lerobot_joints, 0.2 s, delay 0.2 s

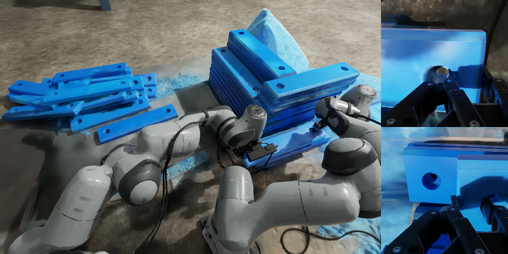R joints 62 -54 -118 -91 -48 125 -47, 271 -944 123, 18 -9 -98, -4 99 -10, 33. L joints -54 54 -29 -65 24 120 -84, 245 -485 112, 0 -11 -99, -6 99 -11, 35. Camera -129 -79 944, 59 -19 -78, -30 -95 0
{"right_j1.pos": 62.3, "right_j2.pos": -54.4, "right_j3.pos": -118.4, "right_j4.pos": -91.3, "right_j5.pos": -47.9, "right_j6.pos": 124.6, "right_j7.pos": -47.2, "right_grip.pos": 38, "left_j1.pos": -53.7, "left_j2.pos": 53.9, "left_j3.pos": -29.4, "left_j4.pos": -65.2, "left_j5.pos": 24.5, "left_j6.pos": 119.7, "left_j7.pos": -84.2, "left_grip.pos": 40}

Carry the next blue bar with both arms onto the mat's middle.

{"right_j1.pos": 53.6, "right_j2.pos": -47.8, "right_j3.pos": -113.2, "right_j4.pos": -105.8, "right_j5.pos": -47.7, "right_j6.pos": 128.8, "right_j7.pos": -42.9, "right_grip.pos": 0, "left_j1.pos": -46.5, "left_j2.pos": 41.1, "left_j3.pos": -31.0, "left_j4.pos": -86.6, "left_j5.pos": 22.3, "left_j6.pos": 128.1, "left_j7.pos": -85.0, "left_grip.pos": 0}
